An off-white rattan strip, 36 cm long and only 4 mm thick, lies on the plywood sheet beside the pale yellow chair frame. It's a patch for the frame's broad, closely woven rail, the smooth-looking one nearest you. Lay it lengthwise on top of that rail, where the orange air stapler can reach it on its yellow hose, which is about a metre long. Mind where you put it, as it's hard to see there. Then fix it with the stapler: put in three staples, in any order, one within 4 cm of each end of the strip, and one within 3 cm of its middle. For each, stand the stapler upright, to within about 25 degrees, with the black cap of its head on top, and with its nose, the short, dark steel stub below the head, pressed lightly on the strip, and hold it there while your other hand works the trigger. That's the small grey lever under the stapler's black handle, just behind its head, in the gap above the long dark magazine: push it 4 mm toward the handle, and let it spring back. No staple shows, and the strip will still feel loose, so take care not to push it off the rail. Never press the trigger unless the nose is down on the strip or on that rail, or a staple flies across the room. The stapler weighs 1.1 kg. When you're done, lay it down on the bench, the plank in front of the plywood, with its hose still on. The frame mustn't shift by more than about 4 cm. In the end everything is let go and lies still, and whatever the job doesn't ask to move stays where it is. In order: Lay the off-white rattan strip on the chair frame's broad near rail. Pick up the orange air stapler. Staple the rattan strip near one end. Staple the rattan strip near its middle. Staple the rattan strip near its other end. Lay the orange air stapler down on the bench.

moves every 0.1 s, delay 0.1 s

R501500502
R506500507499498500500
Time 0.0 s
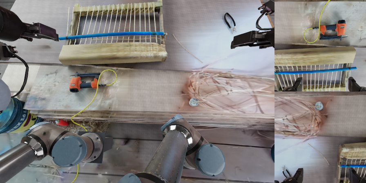C571 R589586320503587550400501504088 L418584327502587550400500504088

R512501516497497500500
R520501528495494499500
R528504541493492499500
R535510555491489499500
R540518570489487498500
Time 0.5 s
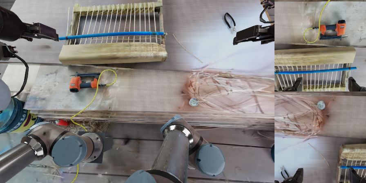C571 R594587328500589546400501499088 L418584327502587550400500504088

R543530584488485498500
R542543597486483497500
R539559609486481497500
R528550587489485497500
R523563593488484497500
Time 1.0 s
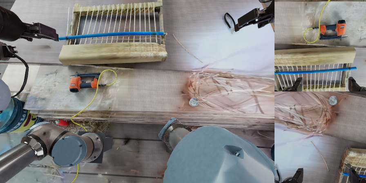C571 R606598355496594533402502482088 L418584327502587550400500504088

R517577598488484497500
R511564578490487497500
R506581587489485497500
R499597591488484496500
R497580573491487497500
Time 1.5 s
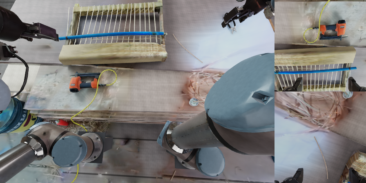C571 R610619380495598521406502467088 L418584327502587550400500504088

R490595577490485496500
R483607576490485496500
R485587560492488497500
R479597560491487496500
R475602556491487496500
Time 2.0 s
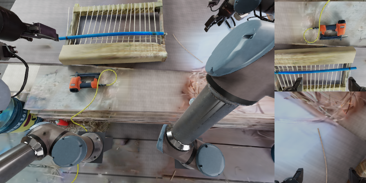C571 R606648402496599510411501454088 L418584327502587550400500504088

R472606553491486496500
R470604547492487496500
R473591537493489497500
R478569526495492498500
R486545516497494499500
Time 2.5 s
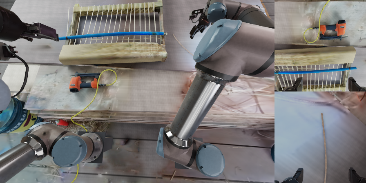C571 R598677416499600501418500443088 L418584327502587550400500504088

R491526509498497499500
R496513505
R498506503
R499503502
R500502501
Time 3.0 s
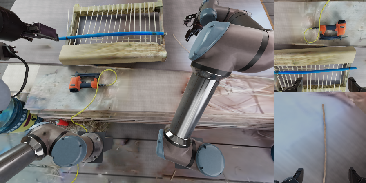C571 R596684418500600500420500440088 L418584327502587550400500504088

hold
hold
hold
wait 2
R500522499
R500565494500502500500
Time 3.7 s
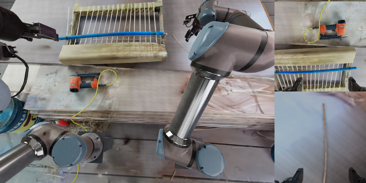C571 R596684419500600500420500440088 L418584327502587550400500504088

R499586490
R499577490
R500555491
R500532494
R500517496
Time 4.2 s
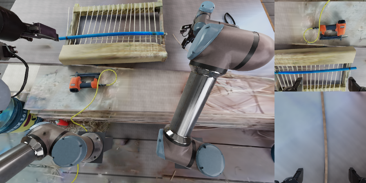C571 R596704417500600500419500442088 L418584327502587550400500504088

R500508497
R500504498
R501502498
hold
hold
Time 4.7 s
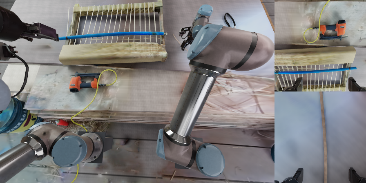C571 R596706416500600500419500442088 L418584327502587550400500504088

hold
hold
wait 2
R499499501500500500461
R499500501500501500461
R499500501500501500460
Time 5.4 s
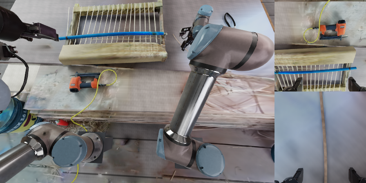C571 R596706416500600499419500442087 L418584327502587550400500504088

R499501501
R499502500500500500460
R499503500500500500461
R499503500500500500468
R499504500500500500469
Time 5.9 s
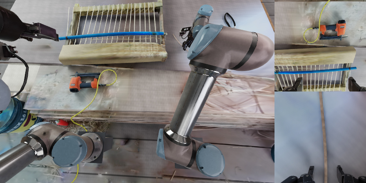C571 R596706416500600499418500442040 L418584327502587550400500504088

R499505500500500500484
R499504500
R499505500
R499505500
R499505500
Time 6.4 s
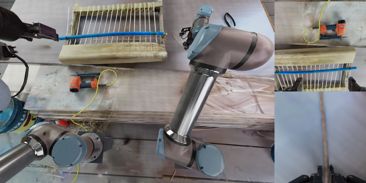C571 R596707416500600500418500442016 L418584327502587550400500504088

R499505500
R499505500
R499504500
R499504500
R499504500
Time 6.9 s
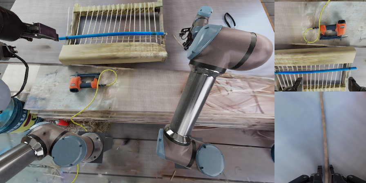C571 R596708416500600499418500442016 L418584327502587550400500504088

R499504500
R499504500
R499505499
R500500500
hold
R500499499
R500498499
R500497500
R500497500
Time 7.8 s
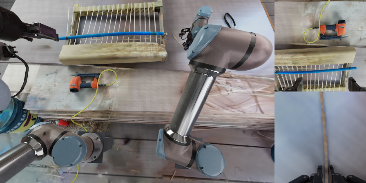C571 R596708416500600500418500442016 L418584327502587550400500504088

R500498500500500500484
R500499501500500500484
R500499501501500500484
hold
hold
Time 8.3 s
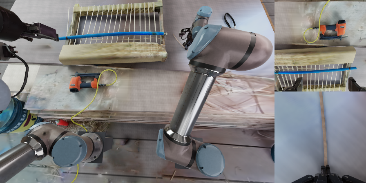C571 R596708416500600499418500442003 L418584327502587550400500504088

hold
R499493499
R499486498
R498471496
R496457493
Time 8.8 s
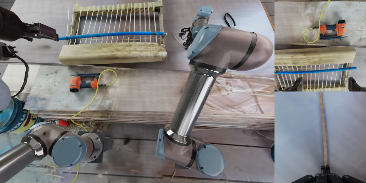C571 R595706416500600500418500442003 L418584327502587550400500504088

R494440490
R492426487
R489415484
R488409482
R490429485
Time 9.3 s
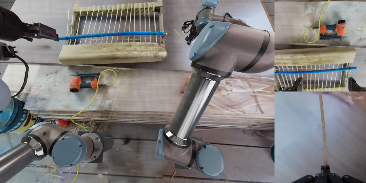C571 R594689413500600500418500442003 L418584327502587550400500504088

R490427485
R490425484
R492441488
R494456492
R496474495
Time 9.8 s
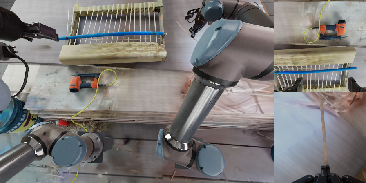C571 R591665408500600500418500442003 L418584327502587550400500504088

R497487498
R498493499
R499497500
hold
hold
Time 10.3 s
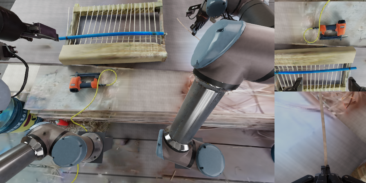C571 R590661408500600500418500442003 L418584327502587550400500504088

hold
R501502500
R501502500
R501502500
R500502500
R500502500
R500502499
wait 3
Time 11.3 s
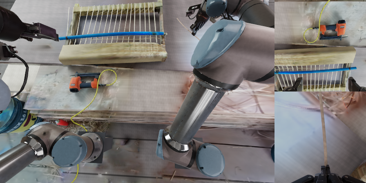C571 R590662408500600500418500442003 L418584327502587550400500504088

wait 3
R491500504500498500498
R464502515500493500498
R422506528500485500498
R371510540500475500498
R385509534500478500498
R346513533500471500498
R380511522500478500498
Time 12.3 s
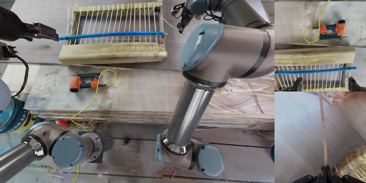C571 R563664416500600500430500428003 L418584327502587550400500504088

R337515518500471500498
R372512511500477500498
R327517501500470500498
R365514497500476500498
R398510495500482500498
